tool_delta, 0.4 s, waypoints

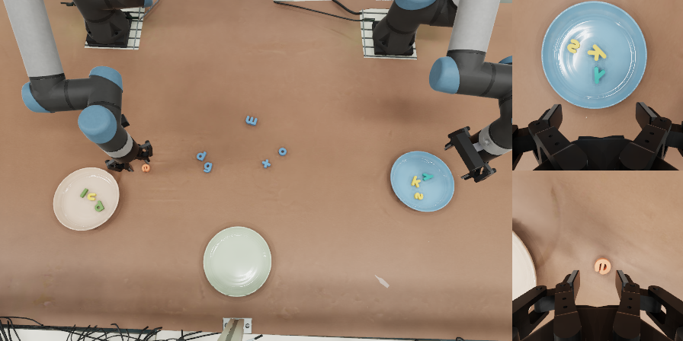R -356 969 343, 0 100 1, 87 0 49, 43. L 577 888 322, 1 100 1, -35 -1 94, 85. Camera 1032, 1 95 31, 100 -1 0

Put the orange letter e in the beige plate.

R501508498500499500501 L500497492501500500501
